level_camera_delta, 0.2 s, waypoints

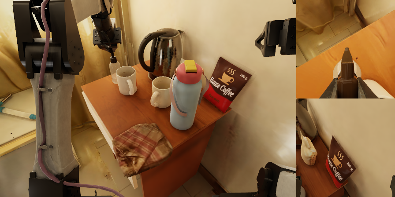R 302 194 384, -1 53 85, 100 -1 1, 90. L -162 345 658, -3 88 48, 100 0 7, 16. Camera 510, -2 69 72, 100 3 0

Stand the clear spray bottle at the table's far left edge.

R500500500 L503501500500500499495
